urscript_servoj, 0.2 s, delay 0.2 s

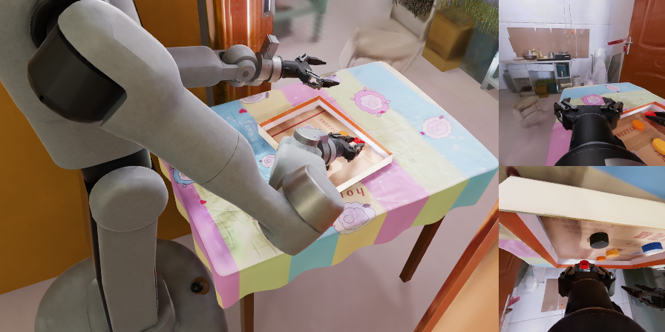R joints -25 69 -62 68 -113 -9 -32, 617 -5 29, 83 30 -47, -34 94 1, 28. L joints 64 -80 -29 -75 -7 5 9, 662 215 102, 95 -16 -27, -17 -99 0, 102. Camera -13 -680 896, 28 61 -74, 91 -41 0
servoj([-0.4340, 1.2019, -1.0852, 1.1897, -1.9744, -0.1589, -0.5606]) # right
rq_move(184) # right
servoj([1.1158, -1.3942, -0.5085, -1.3025, -0.1303, 0.0855, 0.1489]) # left
rq_move(0) # left

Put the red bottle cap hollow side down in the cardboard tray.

servoj([-0.4408, 1.2118, -1.0899, 1.1642, -1.9835, -0.1726, -0.5525]) # right
rq_move(140) # right
